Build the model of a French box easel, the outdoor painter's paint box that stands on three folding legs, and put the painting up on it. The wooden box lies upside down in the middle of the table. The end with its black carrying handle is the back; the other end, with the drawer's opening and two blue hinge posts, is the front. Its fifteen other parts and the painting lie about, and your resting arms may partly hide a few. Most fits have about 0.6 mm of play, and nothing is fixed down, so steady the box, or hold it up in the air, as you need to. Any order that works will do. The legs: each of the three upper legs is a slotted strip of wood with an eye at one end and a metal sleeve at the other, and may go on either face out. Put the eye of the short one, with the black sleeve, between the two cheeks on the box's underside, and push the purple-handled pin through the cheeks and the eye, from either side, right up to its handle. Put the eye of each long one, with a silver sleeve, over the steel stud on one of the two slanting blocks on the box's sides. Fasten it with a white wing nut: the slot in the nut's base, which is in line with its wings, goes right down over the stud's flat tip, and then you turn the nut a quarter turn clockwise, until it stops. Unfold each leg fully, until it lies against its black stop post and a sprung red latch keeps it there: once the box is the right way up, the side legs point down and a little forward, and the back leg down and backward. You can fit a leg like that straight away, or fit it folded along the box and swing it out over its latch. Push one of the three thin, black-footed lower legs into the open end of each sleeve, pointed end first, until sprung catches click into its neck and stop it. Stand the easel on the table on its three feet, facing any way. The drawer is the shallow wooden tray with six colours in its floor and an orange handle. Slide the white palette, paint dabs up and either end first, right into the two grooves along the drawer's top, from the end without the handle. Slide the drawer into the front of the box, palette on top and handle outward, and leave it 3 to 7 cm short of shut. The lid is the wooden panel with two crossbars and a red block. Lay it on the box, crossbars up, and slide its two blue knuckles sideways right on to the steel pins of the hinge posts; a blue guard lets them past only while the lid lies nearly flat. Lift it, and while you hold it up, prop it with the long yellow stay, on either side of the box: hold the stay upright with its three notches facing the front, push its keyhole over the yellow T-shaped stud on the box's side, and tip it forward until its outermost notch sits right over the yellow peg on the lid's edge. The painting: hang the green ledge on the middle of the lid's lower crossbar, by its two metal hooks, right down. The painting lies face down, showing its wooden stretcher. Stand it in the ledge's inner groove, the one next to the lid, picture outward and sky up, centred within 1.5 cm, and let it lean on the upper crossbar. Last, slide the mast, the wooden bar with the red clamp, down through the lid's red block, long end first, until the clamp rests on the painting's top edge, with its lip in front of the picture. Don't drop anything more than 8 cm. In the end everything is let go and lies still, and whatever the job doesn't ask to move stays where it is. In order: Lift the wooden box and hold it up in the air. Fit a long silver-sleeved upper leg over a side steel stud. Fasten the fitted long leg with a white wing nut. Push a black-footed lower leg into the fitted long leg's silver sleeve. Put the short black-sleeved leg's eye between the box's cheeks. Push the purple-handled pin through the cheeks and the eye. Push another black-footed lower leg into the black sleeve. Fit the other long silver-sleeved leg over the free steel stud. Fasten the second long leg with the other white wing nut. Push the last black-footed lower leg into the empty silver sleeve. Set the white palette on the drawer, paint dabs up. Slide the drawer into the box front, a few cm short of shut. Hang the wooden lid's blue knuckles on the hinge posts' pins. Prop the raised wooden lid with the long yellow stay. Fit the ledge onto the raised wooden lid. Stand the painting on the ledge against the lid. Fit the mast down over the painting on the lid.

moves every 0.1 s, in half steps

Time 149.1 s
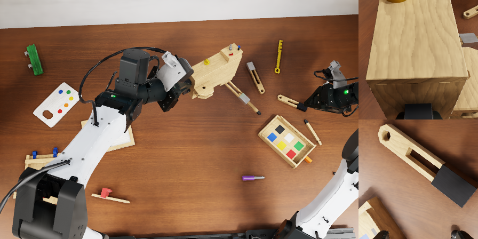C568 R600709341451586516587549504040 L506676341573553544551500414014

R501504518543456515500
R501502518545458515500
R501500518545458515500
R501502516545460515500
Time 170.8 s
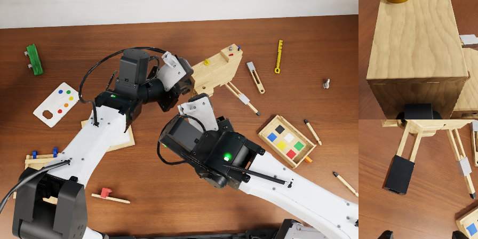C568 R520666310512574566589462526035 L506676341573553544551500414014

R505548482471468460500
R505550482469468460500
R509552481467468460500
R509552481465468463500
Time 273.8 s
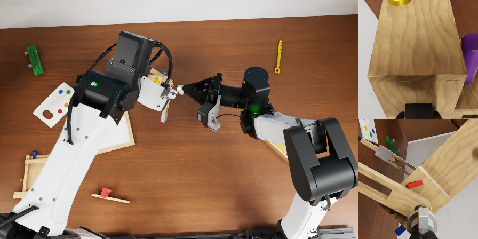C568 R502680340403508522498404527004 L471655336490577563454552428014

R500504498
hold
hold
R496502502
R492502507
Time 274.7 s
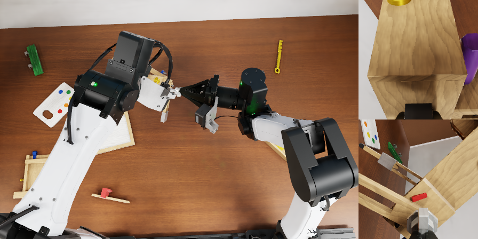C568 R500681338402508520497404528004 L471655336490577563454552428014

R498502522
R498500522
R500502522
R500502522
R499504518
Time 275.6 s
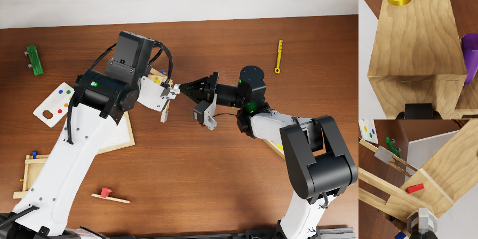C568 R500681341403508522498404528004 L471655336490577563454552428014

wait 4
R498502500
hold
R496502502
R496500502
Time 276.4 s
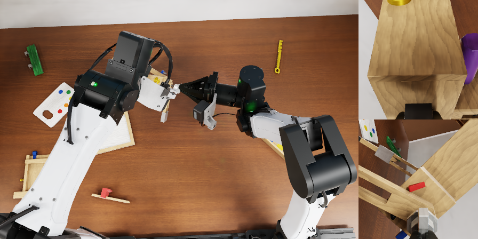C568 R500681342403508522498404528004 L471655336490577563454552428014

R496500502
R496500500
R494500500502502500497
R494500500
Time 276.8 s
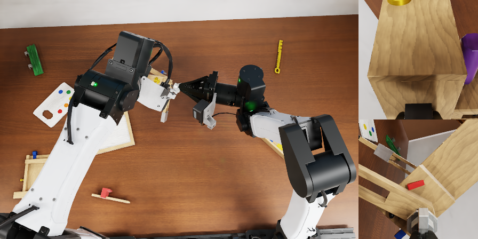C568 R499681342403508522498404528004 L471655336490577563454552428014

R494502500
R494502500
R494500500
R492498499
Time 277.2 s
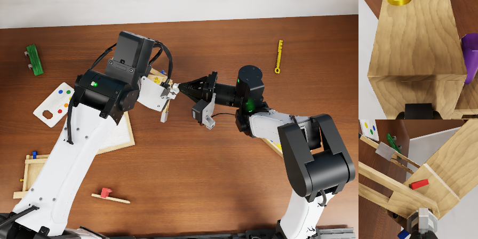C568 R499682342403509523498404529004 L471655336490577563454552428014

R492496501
R492496501
R492496499
R494496498
R494496498
R494496498
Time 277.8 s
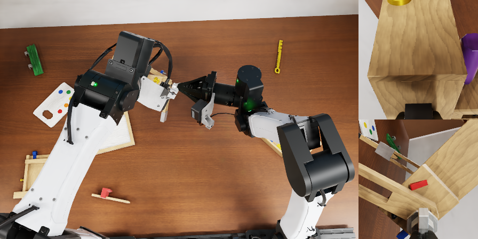C568 R498682342403509523498404528004 L471655336489577563454552428014

R496498498
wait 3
R498500500
R496500502
R494502502
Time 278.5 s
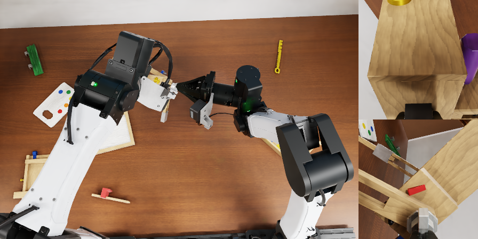C568 R498682342403508523498404527004 L471655336490577563454552428014

R492502503
R494500502
hold
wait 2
R498500500485502507497
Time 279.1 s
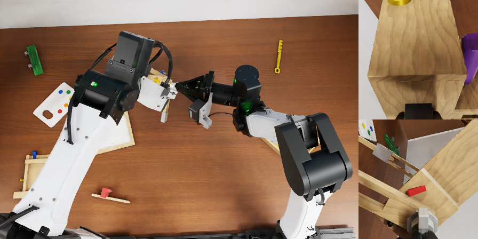C568 R497682343403508523499404528004 L471655336489577563454552428014

R498502500471504512497
R500502500457506517497
R502502498449508520497
R502504496445508520497
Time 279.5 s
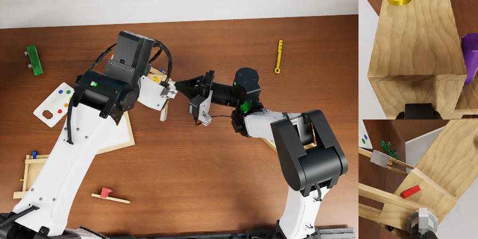C568 R497681344403504524507410543004 L470655337489577563454553428014

R502504494443508520497
R502504494443508520497
R504504494443508520497
R504504494443508520497
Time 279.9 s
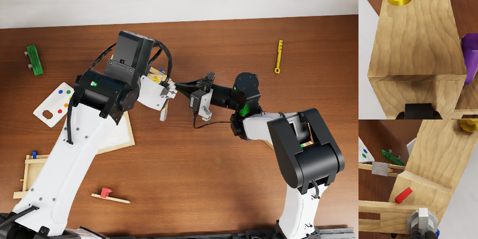C568 R496681344404500527517425563004 L470655337489577563454553428014

R504504494444510522497
R504504494444510522497
R504504494442508522497
R504502496444508522497
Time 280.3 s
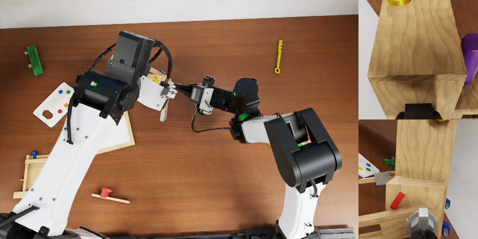C568 R496681344405497531527446580004 L470655337489577563454552428014

R504502496444508522497
R504502496444510522497
R504502496446510522497
R504502496446510522497
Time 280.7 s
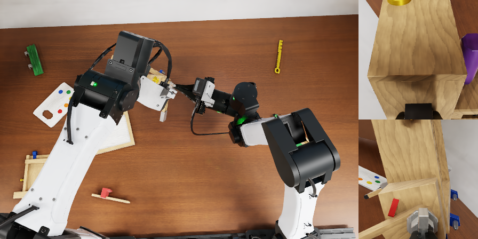C568 R496681343406496534534471590004 L470655337489577563454552428014

R504500498446510522497
R506500498446510522497
R506500498446512522497
R508498497446512522497 L504500500
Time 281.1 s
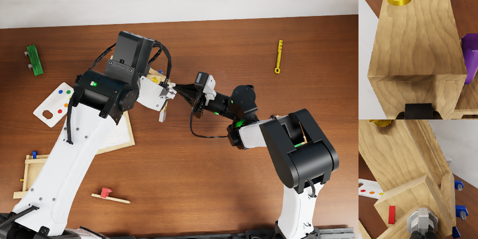C568 R496682343407496538538498593004 L470655336488577563454552428014

R510498497446514522497 L506500502
R512496499446514522497 L506500502
R512496499446514522497 L506500502
R512496499447514520497 L506500502
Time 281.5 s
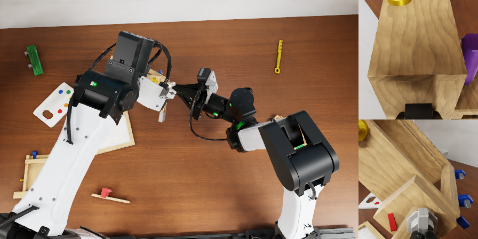C568 R496682343409496542540526588004 L470655336488577563454551428014

R512496499447514520497 L506500502
R512496499461512515497 L506500502
R512496499477510510497 L504500502
R512496499484508505497 L504500502
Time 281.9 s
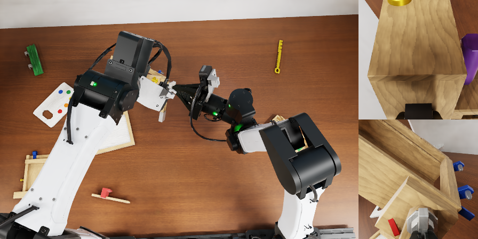C568 R496682344410498544539541582004 L470655336488577563454552428014

R512496499488508503497 L504500500
R512496499490508503497 L504500500
R512496499490508503497 L504500500
R510496499492506503497
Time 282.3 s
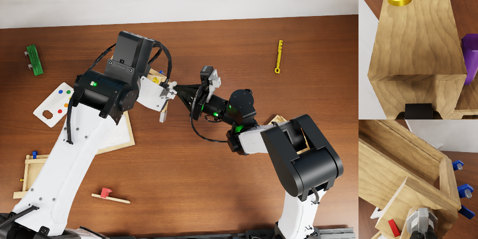C568 R496682343411499546541544580004 L470655336489577563454552428014

R506496502496506502497
R504498502
hold
hold
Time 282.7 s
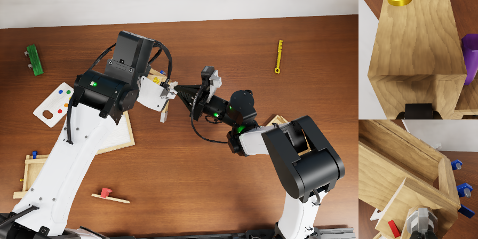C568 R497682343412499547542545579004 L471655336490577563454552428014

hold
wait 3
R502498502500500500519
R500498502500500500519
R500498500502498500513
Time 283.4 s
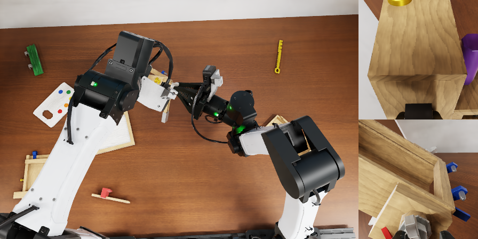C568 R498682344413499550543549576021 L472655336491578563453552429014

R498498494506494498500 L494498500
R495500492508494495500 L488498503500496504490
R495500492506494496500 L488498503500496504490
R511498487506494496500 L488498503500496504490
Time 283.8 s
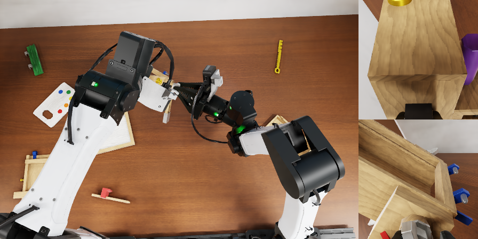C568 R498682344413499550543548577022 L472656336492578562453552429014

R525496484506494498500 L490498503
R529494480504494498500 L490498503
R531496482 L490496505
R525496480 L492496505
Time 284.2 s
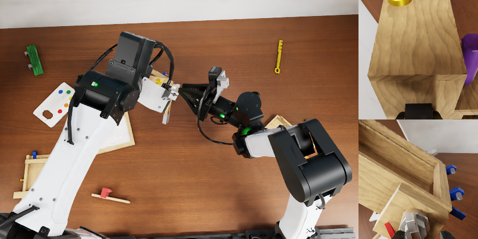C568 R502681342413499549543546577022 L472656336491578562453552428014

R521500482 L492496505
R519500485 L494496504
R519500487 L496498504
R519498485
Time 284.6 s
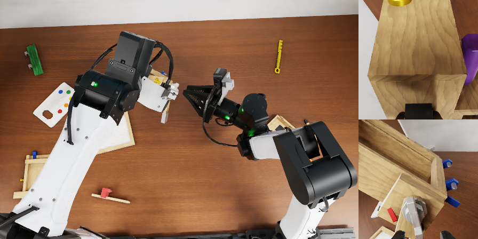C568 R505680341413499549543547578022 L471655336490577562453552428014

R515498487
R509498489
R505500492
R503502492
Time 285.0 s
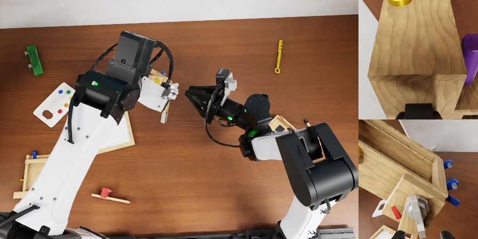C568 R506680340412499548542546578022 L471655336490578562453551428014

R503502492
R504502494
R504500496
hold
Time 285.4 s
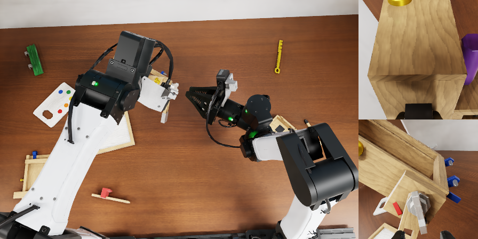C568 R506680340412499548542546578022 L471655336490578562453552428014

hold
hold
hold
hold
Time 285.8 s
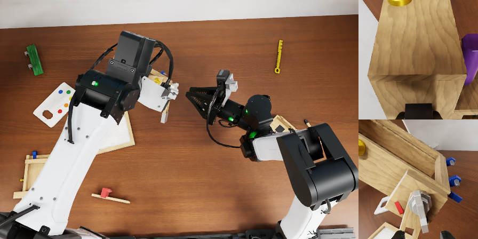C568 R506680339412499547541546579022 L471655336490578562453552428014

R517488519486508501515 L485492517495494486490
R535476535472516502515 L468486532490490471490
R544474551464522507507 L459490543487488459490
R539472563467526511500 L463500541484490451490
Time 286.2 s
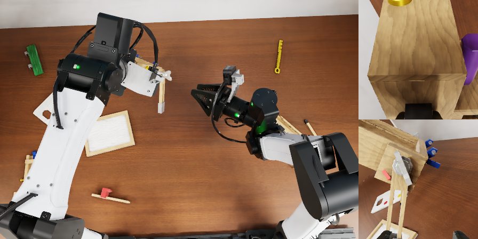C568 R511680343415508552546557568036 L463653342492580559466554423014

R537488569463530511500 L473506534486494445490
R537498569461532509500 L478508532485496441490
R539498569461534509500 L476502528489496439490
R541494569463534511500 L474498528491496436490
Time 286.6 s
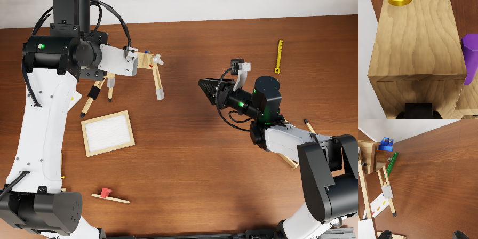C568 R517684350422520559553572545036 L453654349506583555487555418014

R543494567465536511500 L472494524495496436490
R545498563465536511500 L472490522497498434490
R545502559465538509500 L495490512498504450490
R546504557465538509500 L520490502499510462490
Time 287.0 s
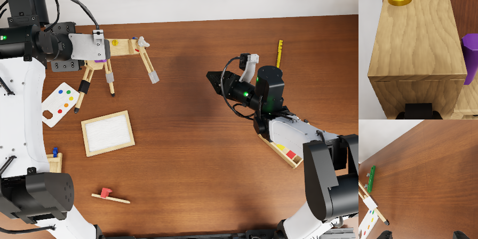C568 R524688357431533565556581519036 L442653354519581555506555417014

R550506554465540509500 L536492495500512474490
R552508552465540509500 L542492493500514478490
R554512548464542507500 L536494493498512480490
R554516546466542505500 L532494494499510482490
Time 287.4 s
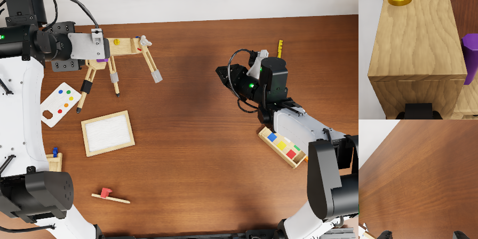C568 R532691361442546568555583491036 L444653354523580555507555417014

R555520542466542505500 L528494494499510484490
R557524540466544505500 L522496496501508488490
R559532536464546503500 L516498499499506492490
R561538531462546503500 L510500499500504494490
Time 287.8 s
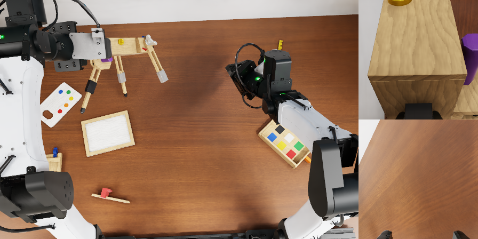C568 R540695363455559567550579465036 L446652353529579554507554416014

R562538525464546501500 L504500500
R564534523466546499500
R564532519466548499500
R565532517468548496500
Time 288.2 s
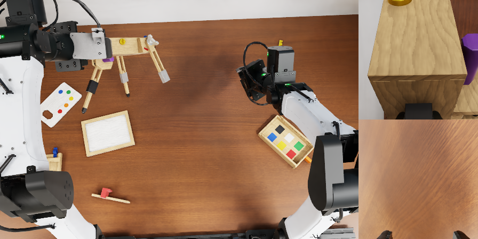C568 R548700363468572561541569440036 L447652353531579554507554416014

R567532511468550496500
R569532507467550494500
R570530503469550492500
R570528501469550490500
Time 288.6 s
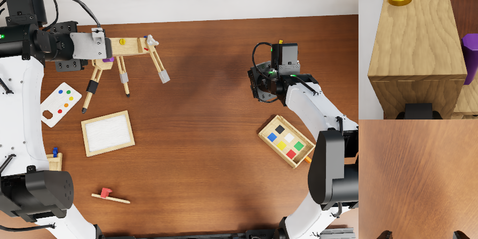C568 R558704360482584552527555421036 L447652353531579553507554416014

R572526495469550488500
R572524493471550488500
R571522489473550486500
R573520484473550484500
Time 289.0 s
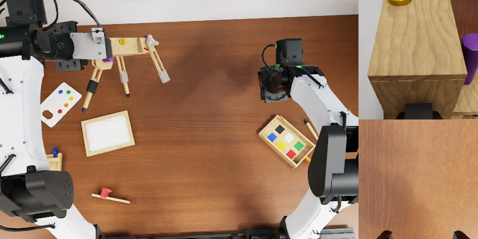C568 R567706355495592538511538408036 L447652353531579553507554416014

R573518480473550482500
R575514478472550480500
R574510474472550478500
R574508472474548474500
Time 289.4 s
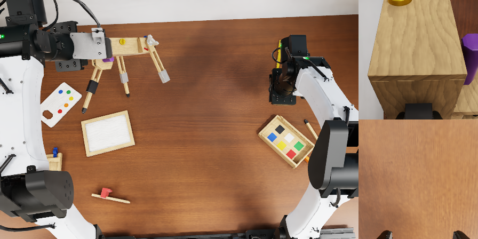C568 R577707348508597521492522403036 L447652353531579553507554416014

R574506468474548472500
R576504464474546470500
R575500462473546468500
R577496460475544466500
